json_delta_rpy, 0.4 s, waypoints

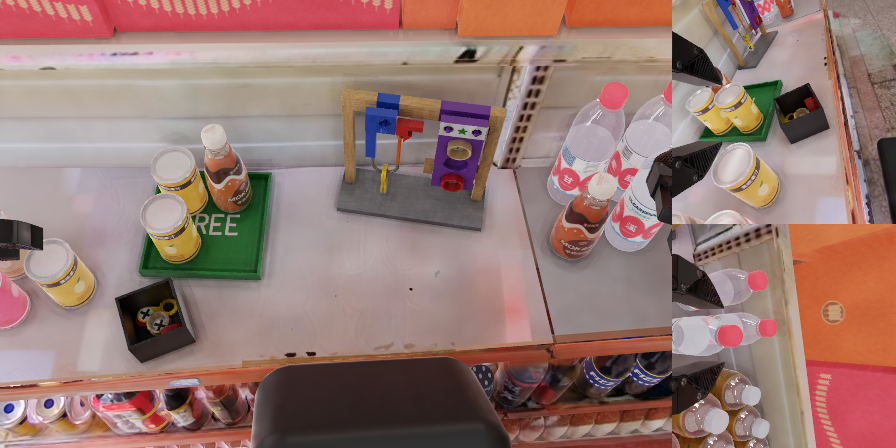R 405 -357 246, 84 -23 -49, -26 -97 0, 54. L 353 390 177, 29 -64 -71, 12 76 -64, 56. Camera 1 -2 852, 49 4 -87, 2 -100 -4

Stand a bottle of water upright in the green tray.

{"right": {"position": {"x": 37.8, "y": -11.0, "z": -25.6}, "rotation": {"roll": 0.2, "pitch": 0.5, "yaw": 0.0}, "grip": 0.53}, "left": {"position": {"x": 0.0, "y": -0.2, "z": 0.0}, "rotation": {"roll": 0.1, "pitch": 0.0, "yaw": 0.0}, "grip": 0.53}}
